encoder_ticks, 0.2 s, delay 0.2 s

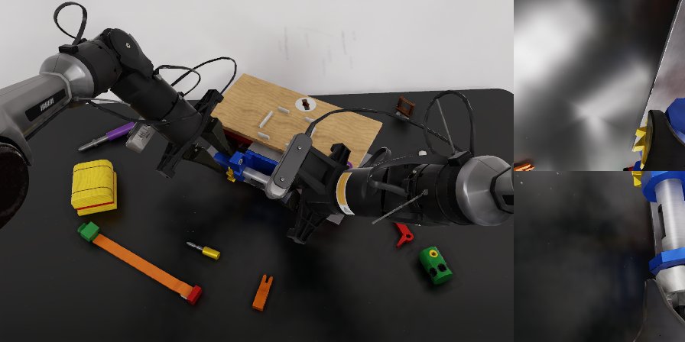R joints 33 108 -55 -52 -14 24, 378 -14 62, 51 53 -68, 84 -49 25, 25. L joints -14 131 -105 -36 69 -52, 436 86 68, -5 -55 -83, 82 -49 28, 21. Camera 14 19 567, 62 2 -78, -1 -100 -3
2428,3277,1421,1458,1894,2322,25,1890,3535,857,1641,2828,1461,21

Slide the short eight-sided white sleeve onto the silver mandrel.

2429,3277,1426,1502,1886,2280,40,1885,3538,853,1631,2838,1462,0
